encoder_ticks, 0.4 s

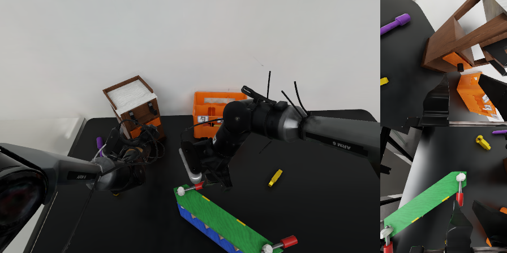R joints 42 110 -81 21 56 -79, 263 20 149, -11 33 -94, 95 32 0, 31. L joints -25 107 -39 -41 -39 -38, 419 195 129, 87 1 -50, 42 -57 71, 67. Camera 27 36 628, 65 3 -76, -1 -100 -4
2528,3301,1128,2290,2688,1152,31,1766,3263,1609,1584,1608,1612,67

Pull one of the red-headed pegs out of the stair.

2533,3314,1147,2297,2655,1143,30,1766,3263,1609,1584,1608,1612,68
